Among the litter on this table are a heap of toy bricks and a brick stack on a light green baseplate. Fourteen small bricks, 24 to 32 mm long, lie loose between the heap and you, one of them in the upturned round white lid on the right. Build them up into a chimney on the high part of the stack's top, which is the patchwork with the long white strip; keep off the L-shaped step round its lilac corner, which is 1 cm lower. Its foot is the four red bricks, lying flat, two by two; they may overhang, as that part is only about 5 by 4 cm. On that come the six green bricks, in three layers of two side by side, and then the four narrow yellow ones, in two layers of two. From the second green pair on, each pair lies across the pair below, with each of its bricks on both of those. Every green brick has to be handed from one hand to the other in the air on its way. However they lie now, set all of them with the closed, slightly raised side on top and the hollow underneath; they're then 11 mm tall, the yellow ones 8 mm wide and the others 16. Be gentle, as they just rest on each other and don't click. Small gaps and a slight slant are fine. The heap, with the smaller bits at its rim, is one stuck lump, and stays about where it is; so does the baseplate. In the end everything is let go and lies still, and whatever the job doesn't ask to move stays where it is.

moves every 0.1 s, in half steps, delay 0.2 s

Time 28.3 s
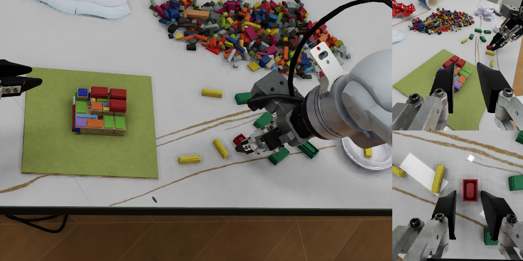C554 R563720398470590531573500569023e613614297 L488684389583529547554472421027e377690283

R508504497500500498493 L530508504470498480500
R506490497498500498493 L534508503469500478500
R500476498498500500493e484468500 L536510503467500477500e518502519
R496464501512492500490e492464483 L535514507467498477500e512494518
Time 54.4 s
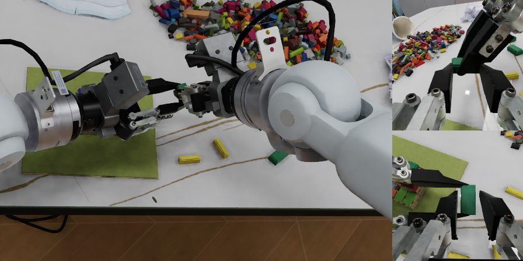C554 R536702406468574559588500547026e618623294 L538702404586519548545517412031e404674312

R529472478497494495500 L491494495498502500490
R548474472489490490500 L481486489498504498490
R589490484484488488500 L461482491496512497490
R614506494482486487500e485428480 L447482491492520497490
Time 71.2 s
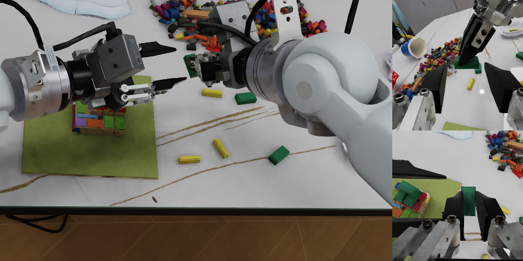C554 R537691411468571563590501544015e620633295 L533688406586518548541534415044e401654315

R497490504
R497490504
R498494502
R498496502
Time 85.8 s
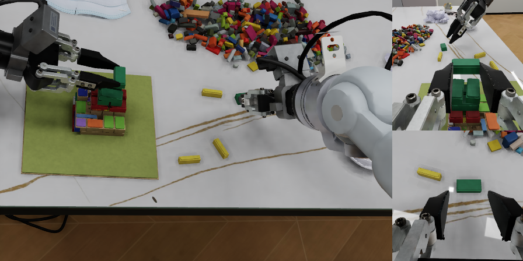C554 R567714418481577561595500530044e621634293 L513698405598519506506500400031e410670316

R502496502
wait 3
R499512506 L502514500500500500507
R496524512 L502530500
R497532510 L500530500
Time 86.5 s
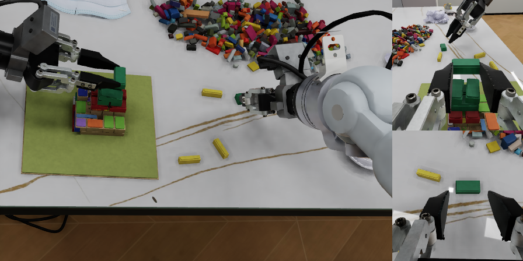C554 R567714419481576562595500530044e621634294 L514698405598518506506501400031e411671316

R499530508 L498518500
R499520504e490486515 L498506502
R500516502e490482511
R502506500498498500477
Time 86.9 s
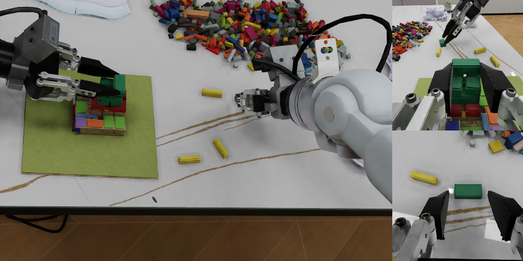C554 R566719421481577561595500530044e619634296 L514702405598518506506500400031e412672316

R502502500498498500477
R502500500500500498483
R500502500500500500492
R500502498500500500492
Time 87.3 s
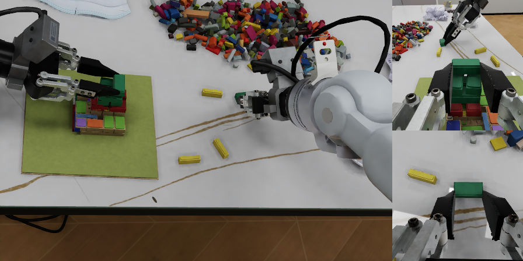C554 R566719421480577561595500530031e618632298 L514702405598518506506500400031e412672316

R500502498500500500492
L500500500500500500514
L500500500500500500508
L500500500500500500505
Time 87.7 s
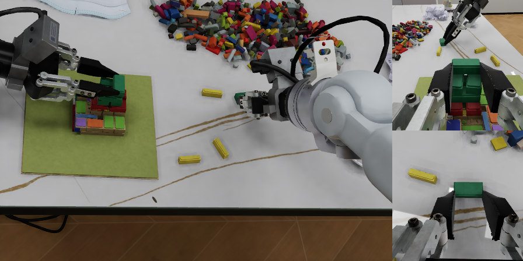C554 R566719421480577561595500531031e618632298 L514702405598518506506500400033e412672316

hold
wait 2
R500488500
R500474500
R492456497503486496490 L494490499
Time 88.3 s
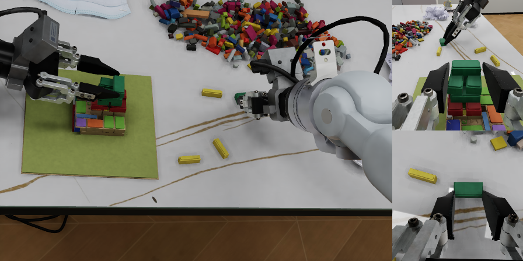C554 R566719421480577561595500531031e618632297 L514702405598518506506500400040e412672316

R483444492507472495490 L490478499
R465444475509456493490 L488468496503500505500
R453450459509444491490e510480473 L493462495507500507500
R440454449509440491490e507478479 L508462483514502516500
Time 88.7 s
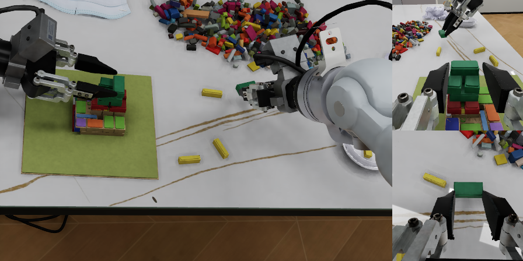C554 R563710418472575559587494548031e620630294 L512699404598520506506501400040e409670315

R437454447512440489490 L518464472517502523500
R431460442512440489490 L534460458519504525505
R427460442512440489490 L541466453521504525505
R429464446510440489490 L541474453519504525500
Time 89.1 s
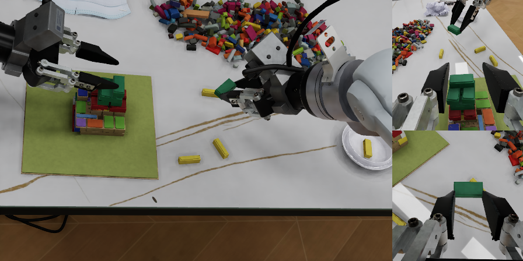C554 R550701407454574548557483580031e621627291 L514693401594533509505513401040e402662315

R430468450510440489490 L538480459517504523500
R445476462509448491490e485490522 L530490472516504518500
R457484472509456493490e487494524 L525496479512502516500
R466490485507470495490 L517504490507500511500
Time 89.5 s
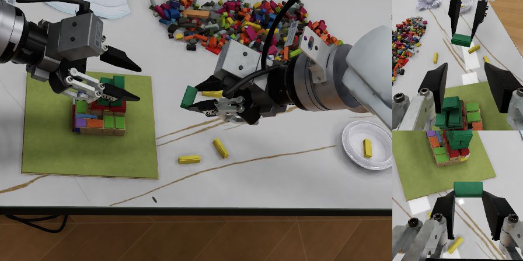C554 R536695396442575531517474595030e619623293 L521689394588546512500526403044e399654314

R475496492503480496490 L517504492505502505500
R486498498500490498490 L508504499
hold
hold
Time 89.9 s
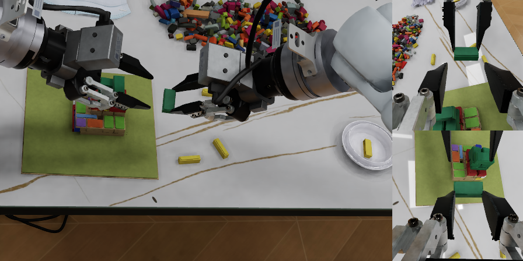C554 R530694394439576524501471596030e616622296 L524691393585550514498529404044e400651315

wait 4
L510506499
L522514501
L524518501
L518516504
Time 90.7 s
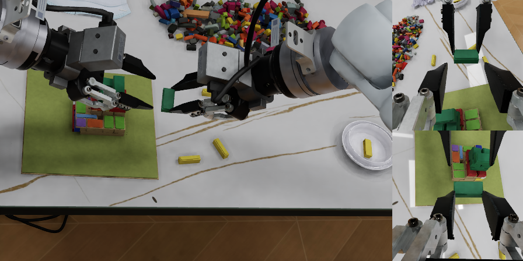C554 R530694394440576524501471596031e616621297 L526691393585550514498530405044e401651315

L509510507
L507508505
L501506504500498502477
L499504504500498502477
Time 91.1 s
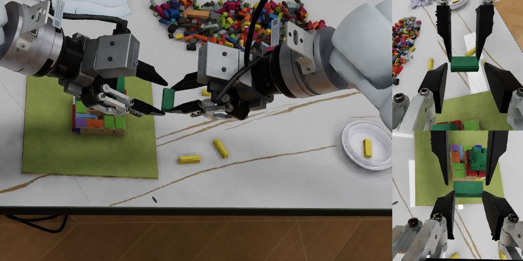C554 R530694394440576524501471596031e616621297 L529693393585550514498530405044e404652316

L500504502500500502484
L500502500500500500491
L500502500500500500491
L498502500500500500491
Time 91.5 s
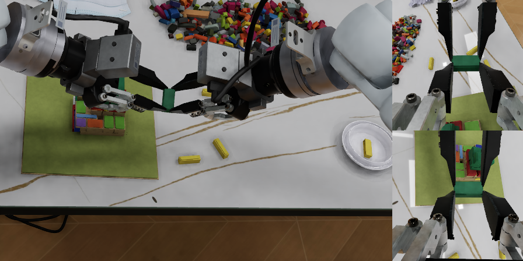C554 R530694394440576524501471596031e616621297 L529693394585551515499530405030e404652317

hold
hold
R500500500500500500514
R500500500500500500512
R500500500500500500509
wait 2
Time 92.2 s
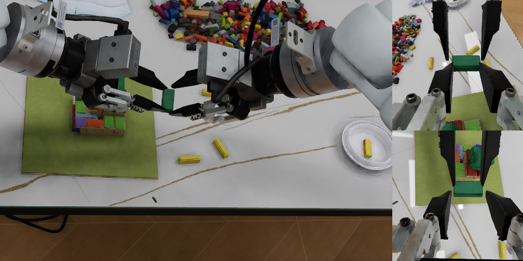C554 R530694394440576524501471596041e616621297 L529694394585551515499530405030e404652317

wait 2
R502498498
R504496499
R511486495
R519476495
R533472496498516500500 L494494499
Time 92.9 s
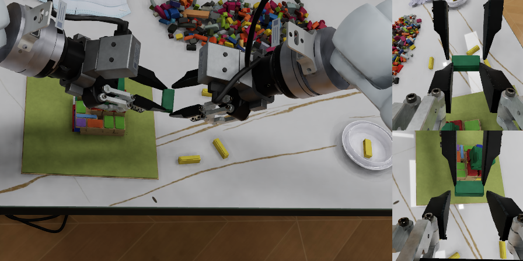C554 R531693393440576523500471596041e617622296 L529694394585551515499530405030e404652317

R543472498492530501500 L490488499498500502490
R564486501488544500500 L477482503494498501490
R584500506486556500500 L468478510490498501490
R604514506484560500483e531546450 L452486524486496502490
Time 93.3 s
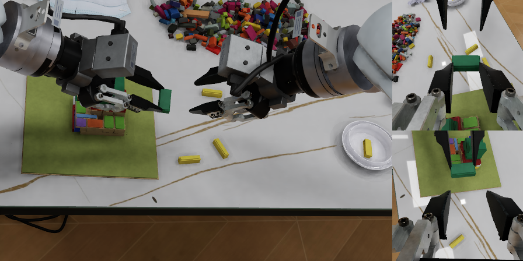C554 R541689393445578530520477595041e621624289 L527692393585551513498528404030e403651316

R610520507482560502483 L445492533484494502490
R617524512484560502488 L442500540482492502490
R623530513484560500500 L444506543480492501490
R633536514482562498500e469374488 L452512540482492502490e521510509
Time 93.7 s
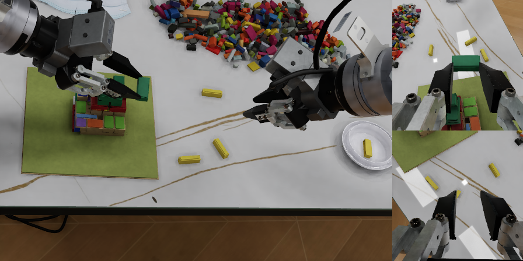C554 R563693395461583541559489580025e624626281 L517692397584554509500516401030e404650316

R650544513478566495500e455370502 L457516536484492502490e523512509
R662548512479568493500 L468518526486494502490
R648548510480566495500 L475520521488496502490
R626546509480562497500e436430556 L488518513492498501490
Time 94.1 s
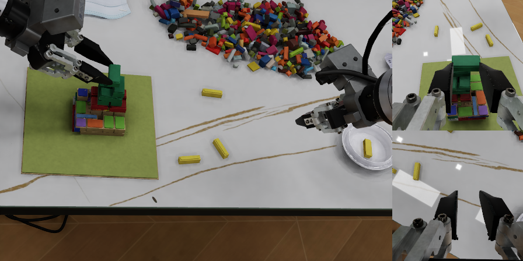C554 R588700398479588543588498547025e618609282 L509695403583556505504504400030e407651318

R620546508478560495500e425438572 L495516509
R600540508483554494500 L497508504
R576534504485546494500
R544528502488532496500e450486554
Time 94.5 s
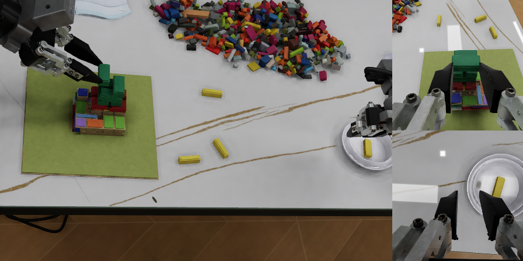C554 R609709401496593536600502506025e606598292 L507698405582557504505500400030e409652319

R532520504493520495500
R516514498496510497500
R510506497
R504500501
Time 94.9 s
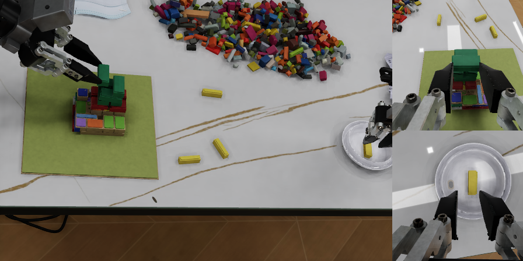C554 R614713401503595530599500490025e599596300 L507698405582557504505500400030e409652319

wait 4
R504514503 L504514501500498500507
R505526505 L508528501
R501530506 L506528499
R499526506500498500500 L504516501
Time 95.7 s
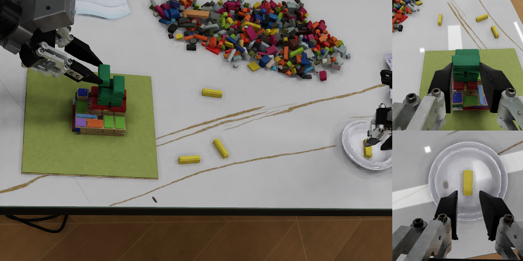C554 R615715401504595530599500489025e599597302 L508700405583556505505500400031e410653319

R497516506e512518502 L500506502
R499510504e514516498
R498504502500500502481
R498502500500500502481
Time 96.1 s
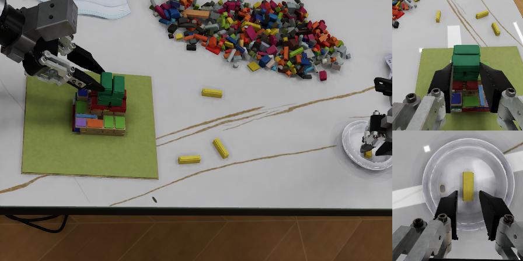C554 R615719402504595530599500490025e600599303 L508702405583556504505500400031e410654319

R500500500500500500487
hold
hold
hold
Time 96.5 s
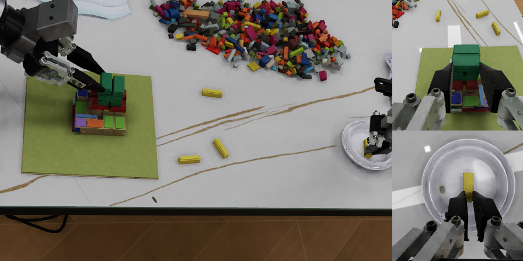C554 R615719402503595530599500490010e600600303 L508702405582556505505500400031e410654319

L500500500500500502514
L500500500500500502509
L500498500500500500505
hold
hold
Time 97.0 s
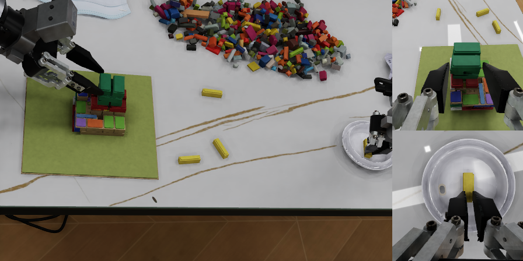C554 R615719403503595530599500490010e600600303 L508702405582557505505500400040e410654319

hold
R500488500
R500474500
R492462503508486501491 L498488500
R482458502514470500491 L494478501
R458464496520456501492 L492470499494494499500
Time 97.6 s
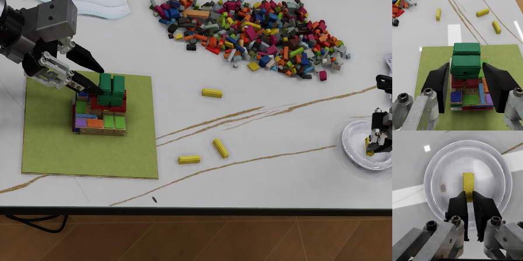C554 R615715403503595532600499494010e601598300 L508702405582557505505500400040e409654319

R438468495524448499492 L492470497488488496500
R418474491526444502492e550510432 L501472492481482493500
R411476488526442502492e556526433 L508476487477478493500
R398476490526442502492 L515480480473476492480
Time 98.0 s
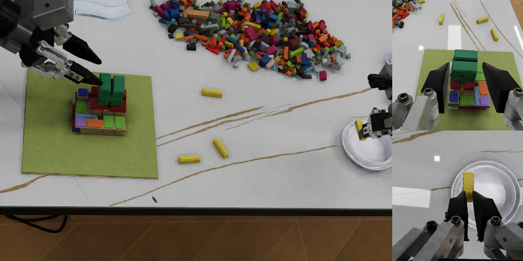C554 R605708403491588546595494530010e607597290 L507696405583555507514492401040e406653317

R394472493528440500492 L520484474469474492480
R394478489526440500492e539544465 L524486473469474492486
R397484486524442499492e544560472 L526484471471474490500
R390476493526442504492 L528488470471474490500e472488486
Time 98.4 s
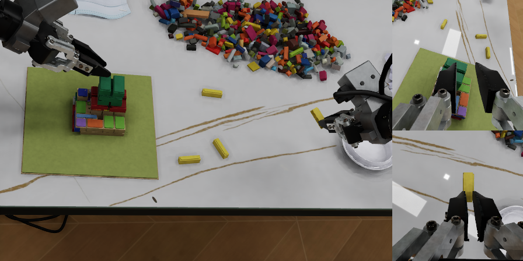C554 R585704401470579553573483566010e614602282 L510692402584553512532470410021e401654315

R390470495528440502492 L529490468469474490500e473452490
R396480492526442500492e512540514 L524496471470474496500
R399486488526442500492e509538523 L526498473472474496500
R400482492526442500492 L528500472471474494500
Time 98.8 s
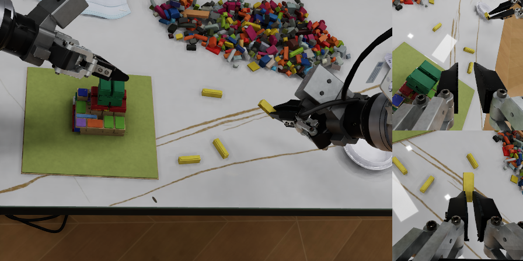C554 R563700399447569550539468586010e618609282 L515688397585550519546448428020e396652313

R406484493527442498492 L528500474471474492500
R412488492527442498492 L523500479475478492500e494478497
R420494491525442497492 L521504483477480493500e498464500
R438496494523450497492e481526552 L513506494482482498500
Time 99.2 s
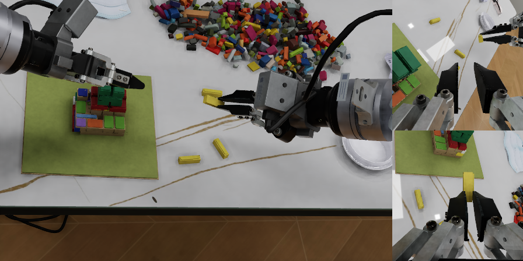C554 R543696397429560536501450586010e616613290 L521688392584549524554432451020e394651312

R454496498521458497492e490536541 L511510493484486498500
R470494500514472500492 L512510498488490496500
R478496501508482499492 L512510498492494497500e506488503
R490498501504490499492e503518506 L506508499e504486503
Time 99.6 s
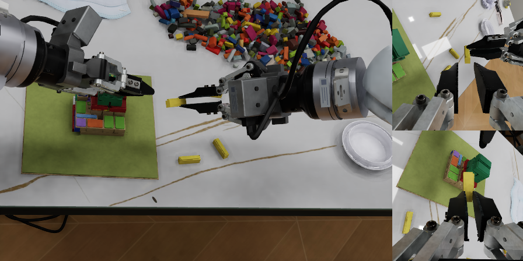C554 R532695395421557520475438575010e613616299 L523689392582550528557426465020e394648312

Re508520499
R504500503
hold
hold
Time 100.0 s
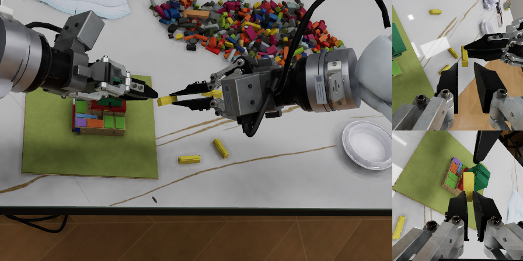C554 R530694395420557518471437572010e612618301 L524690392582550528557425467020e395647312

hold
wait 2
L512506504
L521512507
L523516507
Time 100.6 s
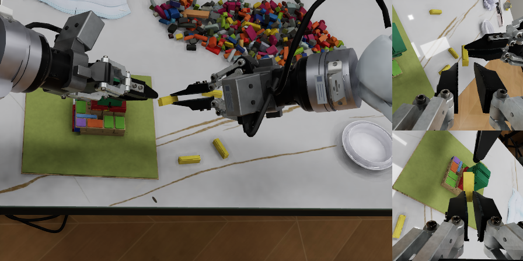C554 R530695395420558518471437572010e613619301 L525690392582550528557425467020e396647313

Re515528492 L517518510
Re517532490 L511512510
R498496502 L507508505
L501504504502498502480e504490503
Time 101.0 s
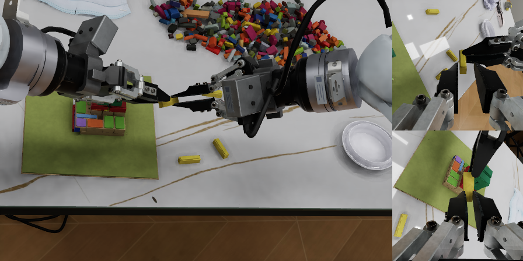C554 R531695395420557518471437572010e614621300 L529692393582550528557425467020e399647314

L500504502502498502480e502488500
L500500498500500500488
L502502498500502500494
L500502498500502500494
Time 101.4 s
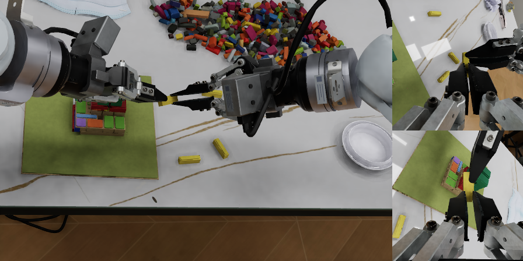C554 R530695395420558518471437572010e614622300 L529693394581550529558425467007e400647315

L500502498500500500494
hold
hold
R500500500500500500514
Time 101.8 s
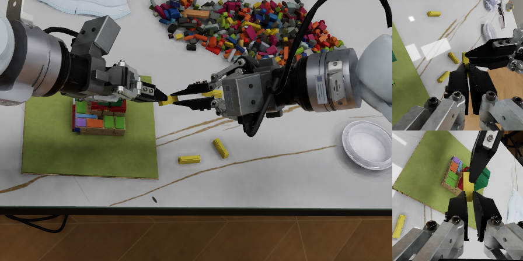C554 R530695395420558518471437572010e614622300 L529693394581550529558425467007e400647315

R500500500500500500513
R500500500500500500510
hold
hold
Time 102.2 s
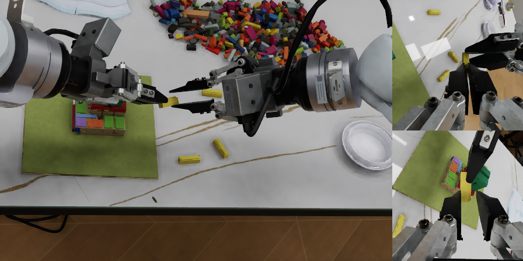C554 R530695395420557518471437572021e614622300 L529693393582550529558425467007e400647315

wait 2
R502498498
R504496499
R514490498e516522486
R521480497e521526479
R526474502497516506500 L494492499502502500494
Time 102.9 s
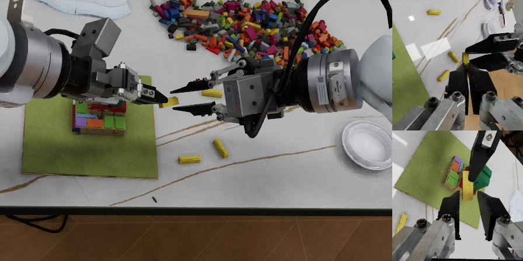C554 R531694394420558517470438572021e616624298 L529693393582550529558425467007e400647315

R524474505493528509500 L488486498506504501494
R519484507488542514500 L484484502516510502494
R518496513484552516500 L484486502522514501494e487476492
R516508514481554518524 L477492507528518502494e489474492
